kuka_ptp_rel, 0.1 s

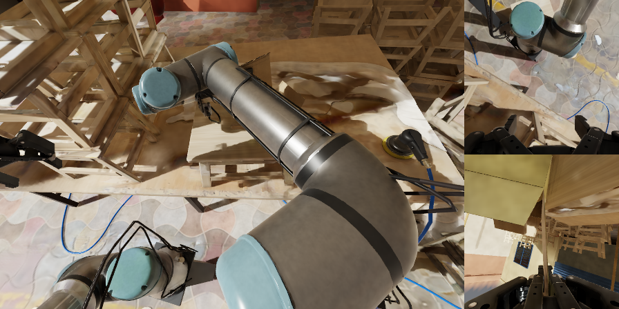R joints 136 -54 56 -52 -170 116, 569 102 406, 64 -76 -14, 72 65 -23, 6. L joints 109 -127 101 -66 -89 -21, 149 504 419, 3 3 -100, -64 77 0, 88. Camera 71 4 750, 50 20 -84, 22 -97 -10

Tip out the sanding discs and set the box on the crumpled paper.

R: PTP_REL {A1 0.00, A2 -0.24, A3 0.07, A4 0.17, A5 -0.08, A6 0.54}
R: GRIP(7.0)
